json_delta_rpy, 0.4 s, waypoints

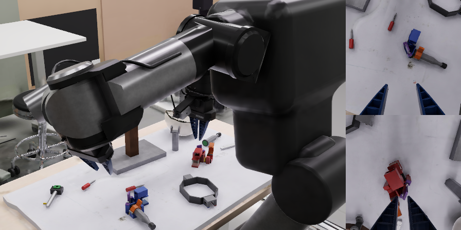R 365 -163 95, 0 1 -100, 100 6 0, 13. L 306 269 169, 13 -48 -87, -97 -26 0, 39. Camera -554 884 768, 65 -65 -40, -71 -70 0

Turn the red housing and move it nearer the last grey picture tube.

{"right": {"position": {"x": -9.5, "y": 5.8, "z": 1.9}, "rotation": {"roll": -0.4, "pitch": 0.7, "yaw": 22.9}, "grip": 0.12}, "left": {"position": {"x": -0.1, "y": 0.1, "z": -0.2}, "grip": 0.38}}
